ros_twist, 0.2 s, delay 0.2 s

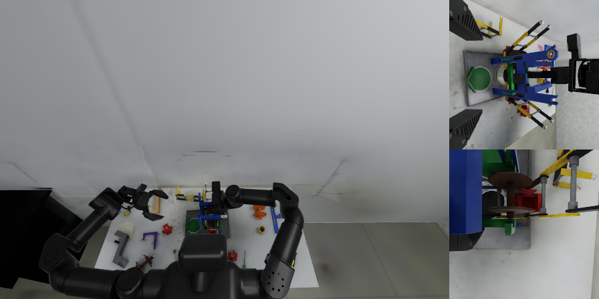R 376 -58 106, 1 0 -100, 5 -100 0, 14. L 383 224 216, -3 -82 -57, -100 4 0, 107. Camera -91 -56 1232, 67 -3 -74, -2 -100 2

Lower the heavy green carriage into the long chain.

right_twist: {linear: {x: -0.001, y: -0.001, z: -0.025}, angular: {x: 0.00, y: 0.00, z: 0.00}}
right_gripper: {position: 0.000}
left_twist: {linear: {x: 0.000, y: 0.000, z: 0.000}, angular: {x: 0.00, y: 0.00, z: 0.00}}
left_gripper: {position: 0.106}
